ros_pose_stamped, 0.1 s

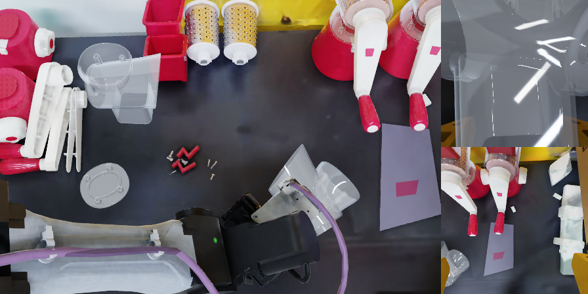R 278 -347 326, 50 3 -86, 2 -100 -2, 93. L 135 -68 32, 40 -37 -84, -75 -66 -6, 60. Camera -14 4 726, 37 0 -93, 1 -100 0
right_pose: {position: {x: 0.2785, y: -0.3472, z: 0.3260}, orientation: {x: -0.965, y: -0.010, z: -0.262, w: 0.011}}
right_gripper: {position: 0.0930}
left_pose: {position: {x: 0.1345, y: -0.0675, z: 0.0317}, orientation: {x: 0.870, y: -0.401, z: 0.271, w: 0.090}}
left_gripper: {position: 0.0595}

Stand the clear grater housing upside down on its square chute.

right_pose: {position: {x: 0.2717, y: -0.3352, z: 0.3255}, orientation: {x: -0.965, y: -0.011, z: -0.258, w: 0.040}}
left_pose: {position: {x: 0.1345, y: -0.0666, z: 0.0449}, orientation: {x: 0.869, y: -0.402, z: 0.275, w: 0.088}}
left_gripper: {position: 0.0439}
